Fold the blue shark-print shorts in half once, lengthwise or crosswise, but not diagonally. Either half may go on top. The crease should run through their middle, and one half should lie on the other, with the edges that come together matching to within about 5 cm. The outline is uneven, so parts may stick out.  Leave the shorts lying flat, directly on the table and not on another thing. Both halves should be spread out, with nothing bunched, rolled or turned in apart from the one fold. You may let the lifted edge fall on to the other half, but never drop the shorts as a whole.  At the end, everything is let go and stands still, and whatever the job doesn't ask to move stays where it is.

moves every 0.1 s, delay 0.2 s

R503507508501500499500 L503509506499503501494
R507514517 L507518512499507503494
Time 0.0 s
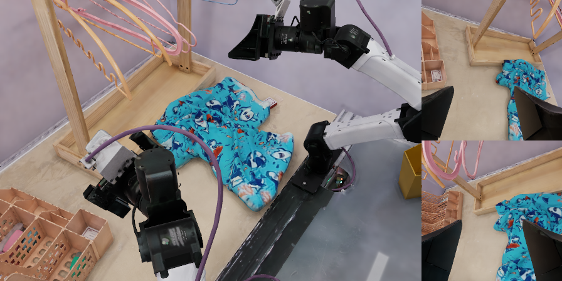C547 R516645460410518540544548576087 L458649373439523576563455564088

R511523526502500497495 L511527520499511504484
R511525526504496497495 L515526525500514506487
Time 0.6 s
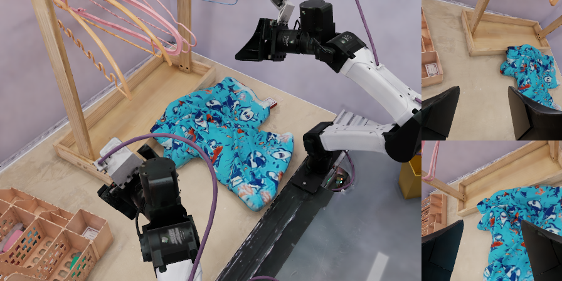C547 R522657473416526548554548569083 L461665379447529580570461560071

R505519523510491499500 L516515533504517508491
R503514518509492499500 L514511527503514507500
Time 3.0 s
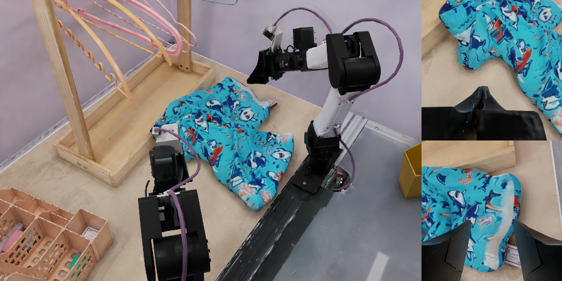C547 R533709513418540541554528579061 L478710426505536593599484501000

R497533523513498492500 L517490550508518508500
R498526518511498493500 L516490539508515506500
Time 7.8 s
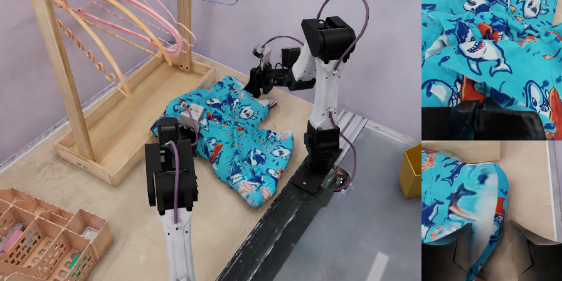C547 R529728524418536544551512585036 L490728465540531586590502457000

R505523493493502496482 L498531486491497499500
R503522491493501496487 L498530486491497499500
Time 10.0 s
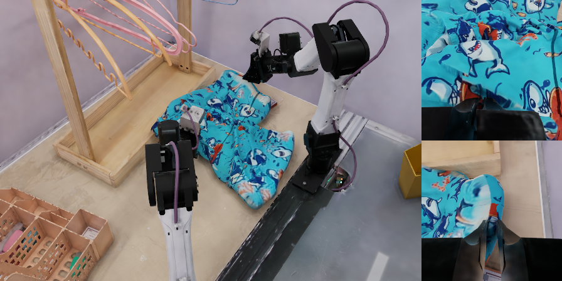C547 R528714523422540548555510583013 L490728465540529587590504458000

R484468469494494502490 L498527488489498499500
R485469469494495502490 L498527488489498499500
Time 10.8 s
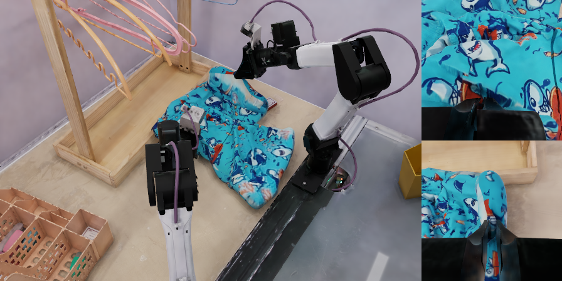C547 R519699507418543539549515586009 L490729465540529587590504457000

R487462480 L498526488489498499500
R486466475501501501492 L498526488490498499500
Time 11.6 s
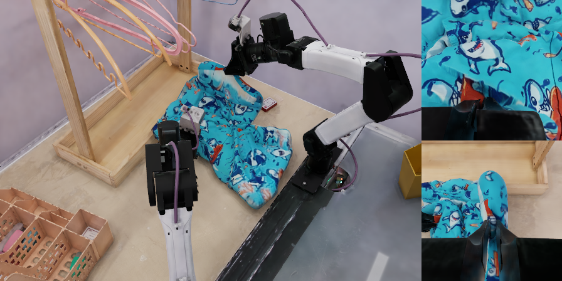C547 R510684492419542542548504588009 L490729465539530587591503458000

R483489465 L499525489490499499500
R484495467503503498492 L499525488490499499500
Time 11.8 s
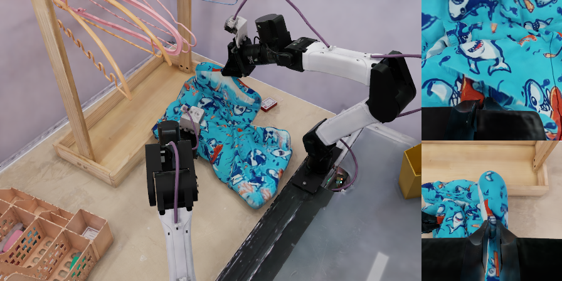C547 R507682488420542544548498588009 L490729465539530587591503458000

R485501469507504495492 L499525489490499499500
R486503471508504494492 L499525489490499499500
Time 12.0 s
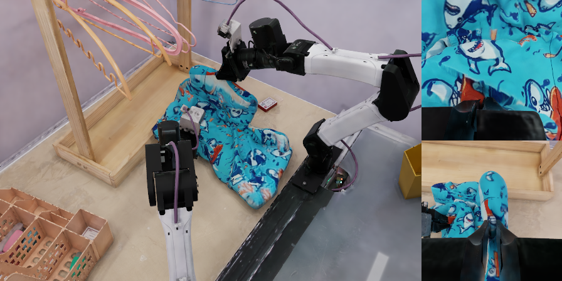C547 R504680481420541544546495589009 L490729465539530587591503458000

R486507471510505492492 L499524489490499499500
R488510477513508491492 L499525489490499499500
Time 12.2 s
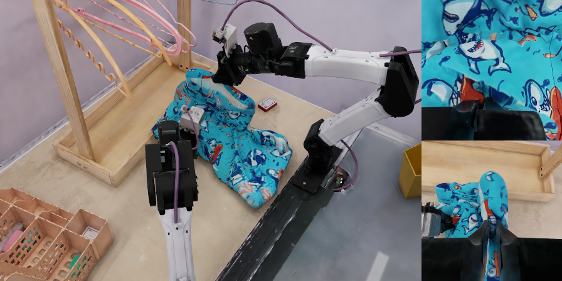C547 R500679475420540544544489589009 L490729465539530587591503458000

R492510485513510491492 L499524489490499499500
R492511484515509492492 L492517485490499499500
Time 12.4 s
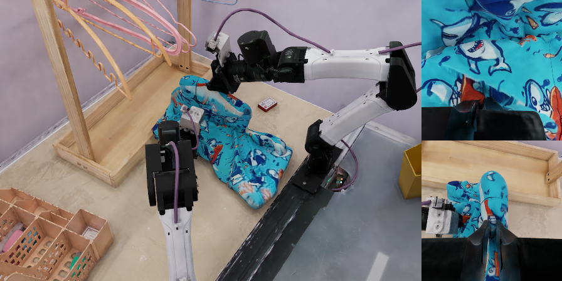C547 R497680468420540544541483590009 L490729465539530587591503458000

R495512490517511492492 L485509481490499499500
R496512491518511492492 L476501474490499499500
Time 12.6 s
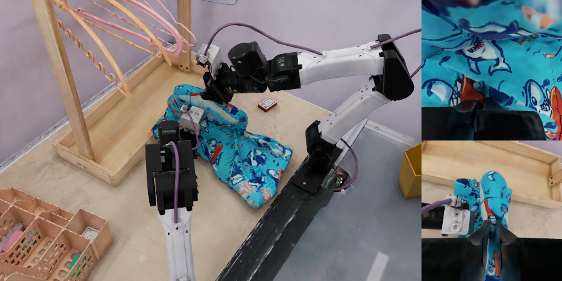C547 R493682461421541545538476589009 L490729465539530587591503458000

R496511489517509492492 L468493468490498499500
R498506494517508494492 L460485465491498499500
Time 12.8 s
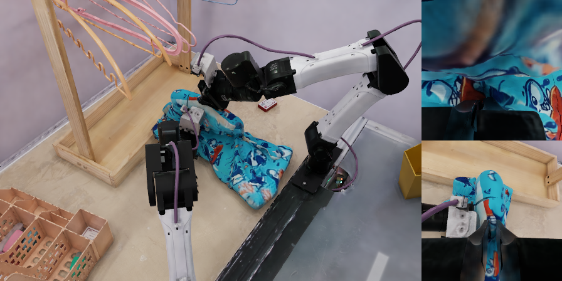C547 R491685458424541549539468586009 L490729464540530587590503457000

R497505495516507495492 L455480465494497500500
R495504492516506496492 L456474467497498501500
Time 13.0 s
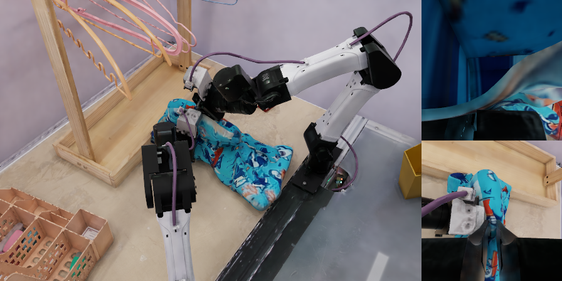C547 R490689455426542553538460583009 L487729459541534585590499456000

R493504490516505496492 L459468469
R492505489516504497492 L461463470502499503500
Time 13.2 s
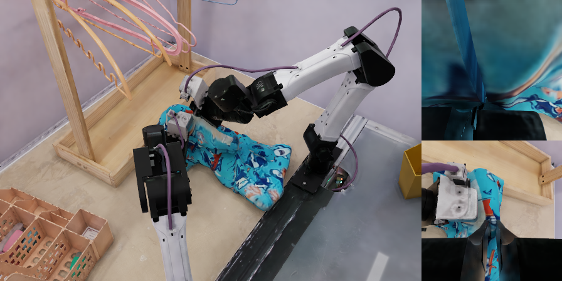C547 R489691453428541556538455581009 L483729455541537584590496457000

R490504489516503498492 L464459471504501503500
R489501489515503500492 L468455472506502503500
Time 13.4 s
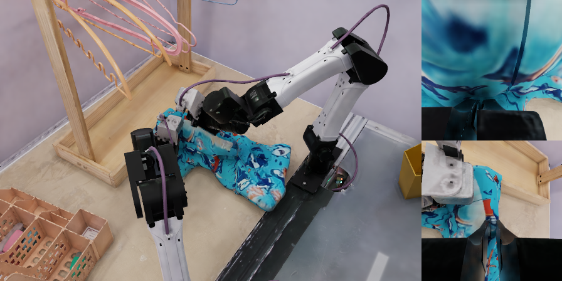C547 R488695450431540560535446576009 L475728448538540583592494461000

R488502488515504500492 L471452473508504503500
R487503488514504501492 L473451473509504503500
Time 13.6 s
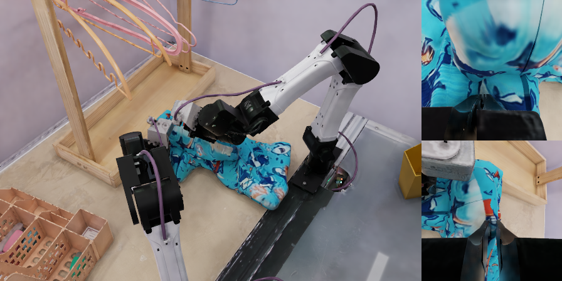C547 R487699448433539562531439572009 L469727443537543583593493463000

R486504487514504501492 L474449474510505503500
R486508486512502501492 L474449472510505503500
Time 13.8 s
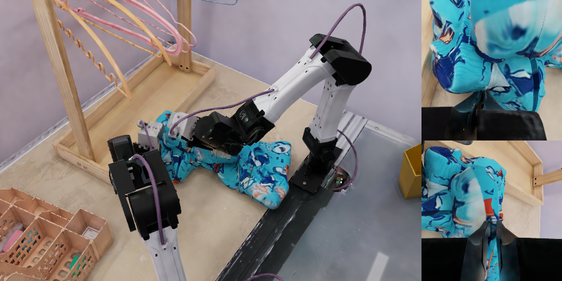C547 R486702446434537565529432567009 L463725438536543583593492464000

R485515483510501501492 L474450471510506503500
R484520482508499500492 L475452470510506503500
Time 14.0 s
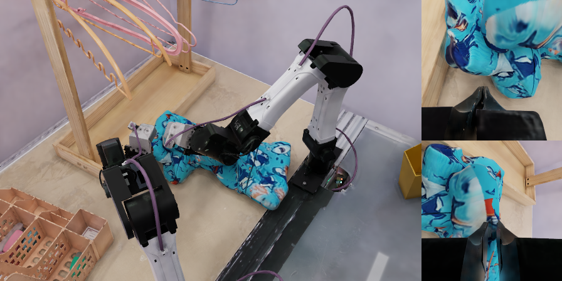C547 R485703445437531571529425560009 L459722433535543583593492464000

R483530480505498499492 L477454470509507504500
R482540478501496499492 L478456469509507504500
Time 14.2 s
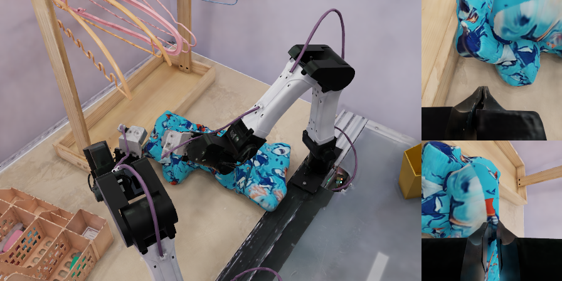C547 R485704444439525575529419551009 L454719428535542583593492465000

R482549478498494498492 L479456469509507503500
R483553480494493498492 L477454469509506504500
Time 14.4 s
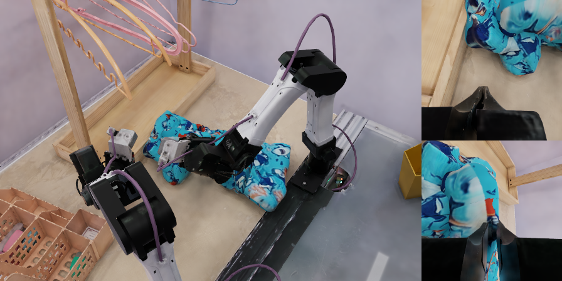C547 R484704442442518579529414541009 L449717423535542583593492465000

R483557482490491498492 L475452470510506504500
R484561483487489497491 L475449472511506505500
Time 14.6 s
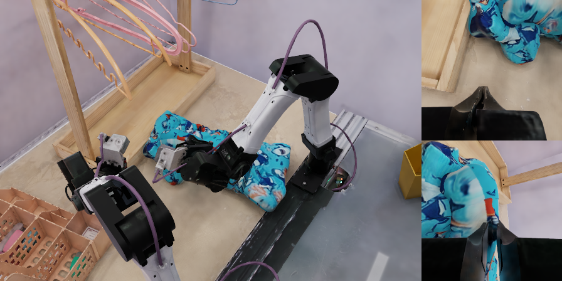C547 R483704441444513582530411535009 L446716419536543583593491465000

R486560486485488497526 L474446473512507506500
R486560488483487497526 L475447472511507506500
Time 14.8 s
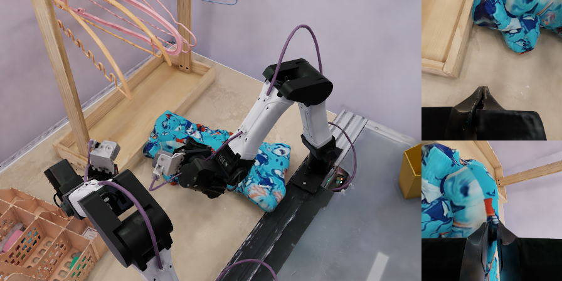C547 R483705439446508584530409528009 L441715411536543583593489465000

R488559490482487496522 L476448471511507506500
R490546484482488497500 L486455481511506505500
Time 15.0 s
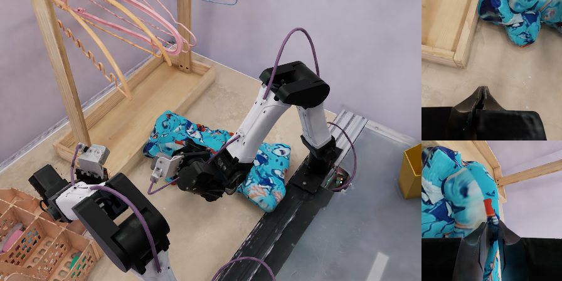C547 R482707438446507584531409528024 L436712406536543583593490465000

R490542476481489497500 L497464491510506503500
R494533467477490498500 L505472499509506502500
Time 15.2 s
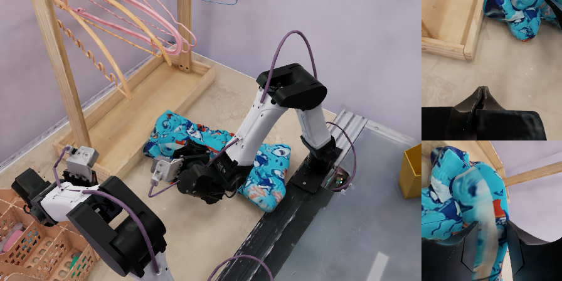C547 R481708437445508583532410529038 L431708402536542583593492464000

R498523461473491498500 L505471505509505503500
R501520469475493498500 L501470507509504504500
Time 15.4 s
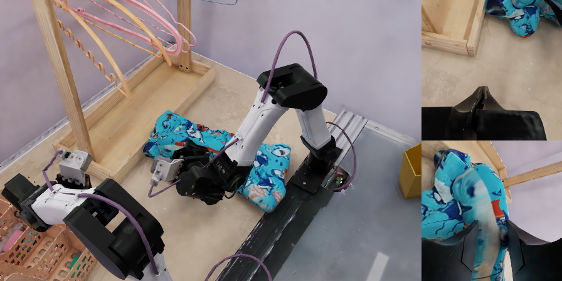C547 R481708436445508583533411531038 L429707399536542583593492464000

R509505478477499499500 L500470508510504504500
R515489487482503501500 L499472507509503504500
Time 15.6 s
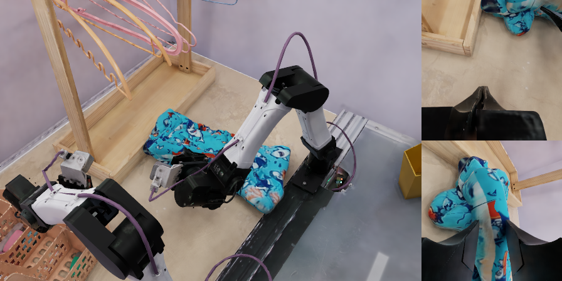C547 R479711428438518577530415544036 L431707398538542583592491463000

R515476488484505503500 L500477505507502503500
R514470490486505505500 L501484502504501502500
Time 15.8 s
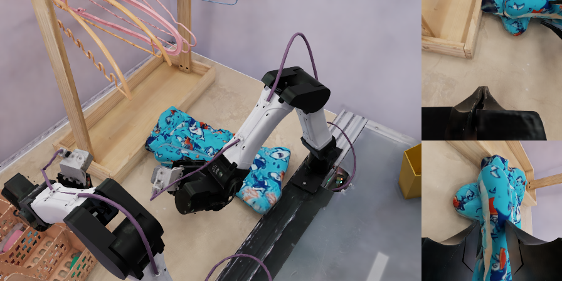C547 R480713425438527573527420553036 L430705399538540583592493461000

R513467492488504506500 L500490501502501502500
R511468495490504507500 L500496501
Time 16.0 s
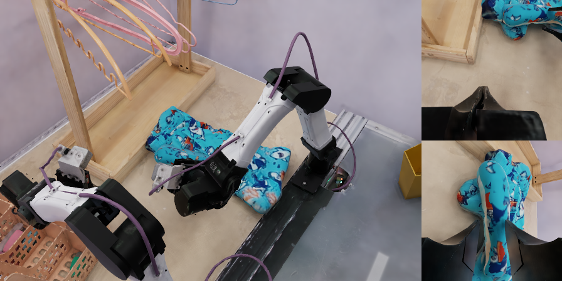C547 R482713423439533573527423558036 L430702400539537584591495460000

R509470497492503507500
R506472496493503507500 L500504499
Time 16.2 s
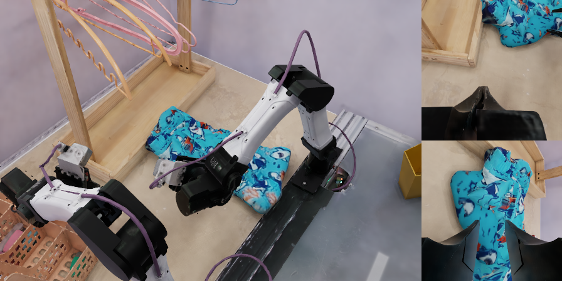C547 R483710422440536572529426561036 L430699400539536585591498459000

R504473496493502507500 L500504499
R503473495493502507500 L500504500
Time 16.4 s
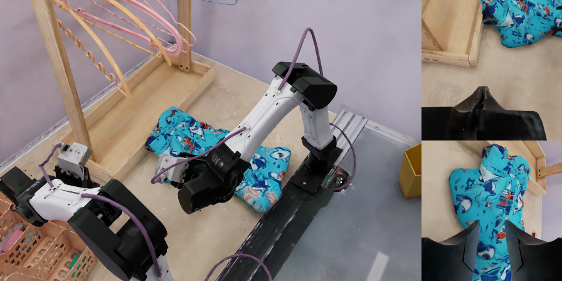C547 R485708422441537572530428562036 L430699401539536585591498459000

R503472496493502507500 L500503500
R502473496494502507500 L500503500
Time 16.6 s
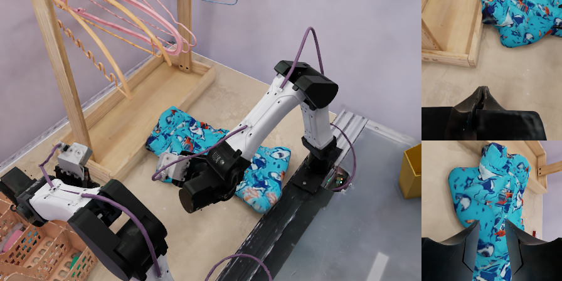C547 R486707421442538572531429563036 L430699400539536585591498459000

R501475496495502507500 L499503500
R500478497496501506500 L499503500
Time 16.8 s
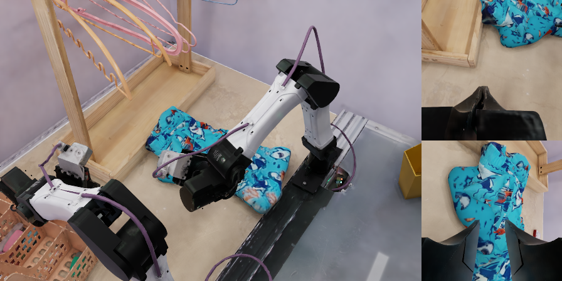C547 R486706421442539571531430564036 L431699400539536585591498459000

R500480498496501506500 L499503500
R499481498496501506500 L499503500
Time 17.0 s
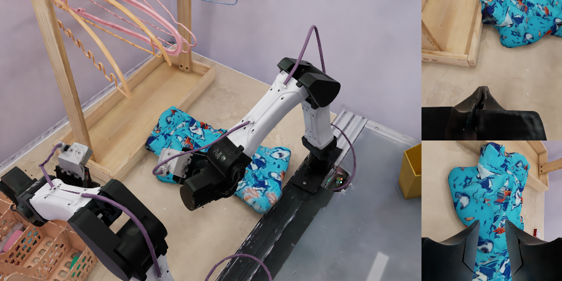C547 R486705421442540571532431565036 L431699401539536585591498459000

R499481498497501506500 L499503500
R499480498497501507500 L499503499
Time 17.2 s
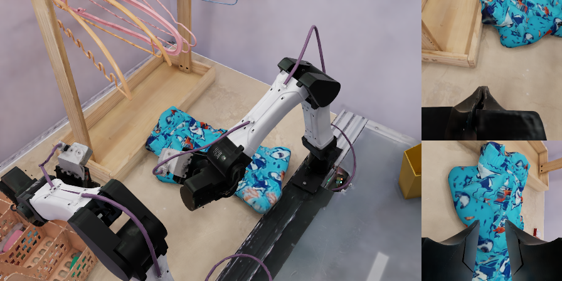C547 R487705421442540571532431565036 L431699401539536585591498459000

R498482498497501506500 L499503499
R499487499498500505500 L499503499
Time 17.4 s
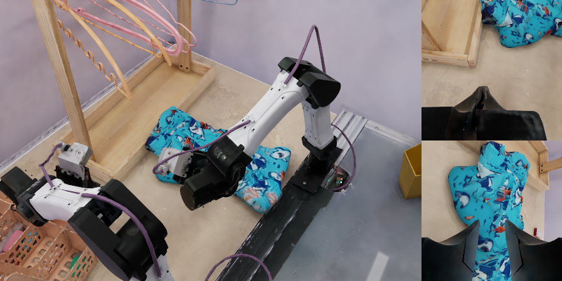C547 R487704421442540571533432565036 L431699401539536585591498459000

R499494500 L499503499
L499502500
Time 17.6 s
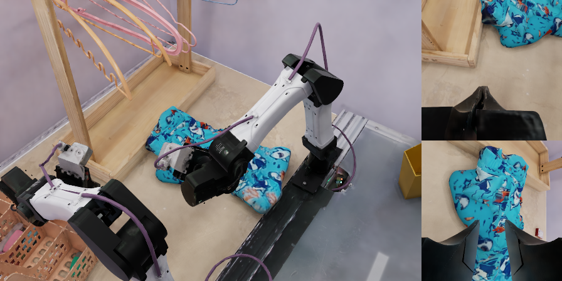C547 R486701420441540570535435567036 L431699401539536585591498459000

R500502501 L499502500
R500502501
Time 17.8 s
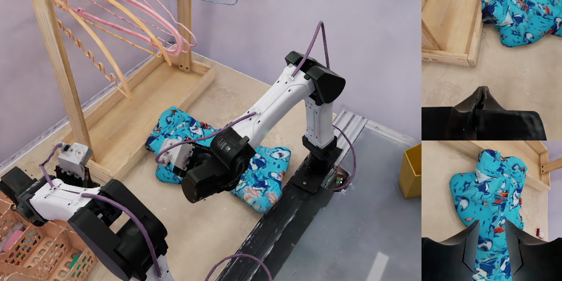C547 R486699420440540570536436568036 L431699400539536585591498459000

R500502502
R500502502
R500502502
R500502502
R500502501
